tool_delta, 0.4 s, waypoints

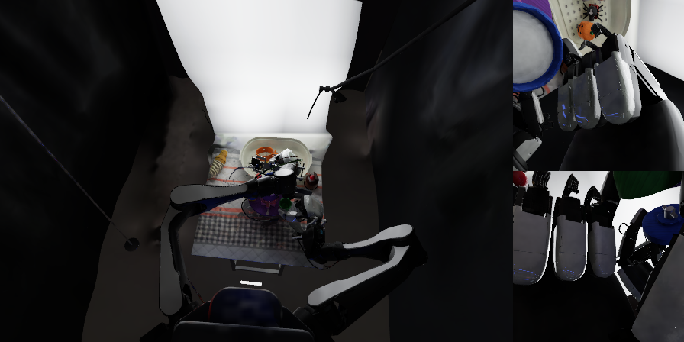R 123 1056 487, -85 17 50, -50 0 -86, 47, tips 35 108 73, 37 36 78, 22 74 7, 37 72 -7, 50 71 -23. L 71 965 548, -26 96 -8, 40 18 90, 69, tips 21 -119 81, 21 -23 83, 19 -76 9, 34 -74 0, 49 -77 -18. Camera 1162, 1 86 52, 100 -1 0

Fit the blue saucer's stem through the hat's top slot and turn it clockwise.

R500500500500500500453 L505497527501511505455t500500500
